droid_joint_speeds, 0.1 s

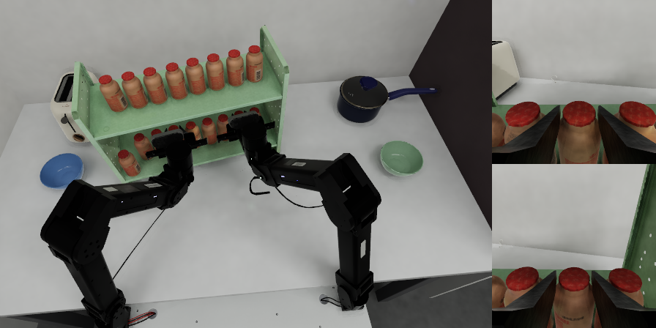R joints 33 110 66 38 21 1, 505 -53 154, 97 20 -14, 20 -98 0, 35. L joints -32 105 53 44 -44 -5, 468 144 152, 97 19 -13, 19 -98 -1, 36. Camera -118 -33 843, 54 -3 -84, -9 -100 -2

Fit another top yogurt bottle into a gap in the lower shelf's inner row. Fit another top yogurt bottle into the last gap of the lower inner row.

[0.00, 0.00, 0.00, 0.02, 0.00, 0.00, 0.46, 0.00, 0.00, 0.00, 0.00, 0.00, 0.00, 0.45]
